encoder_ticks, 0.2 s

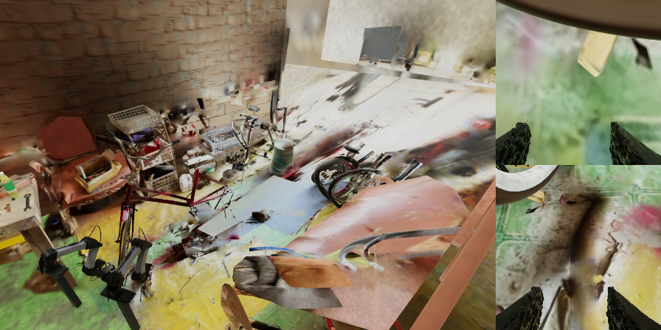R joints 3 174 45 72 -38 -43, 279 -163 -559, 38 63 -68, 85 -53 -1, 45. L joints -12 206 81 64 11 13, 270 182 -741, 42 -30 -86, -48 -87 7, 55. Camera -577 -1343 1269, 79 27 -55, 32 -95 0
2085,4024,2556,2863,1618,1564,45,1907,4388,2967,2777,2173,2195,55

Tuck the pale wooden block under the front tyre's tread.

2085,4024,2556,2863,1618,1564,45,1979,4278,2797,2793,2225,2383,55
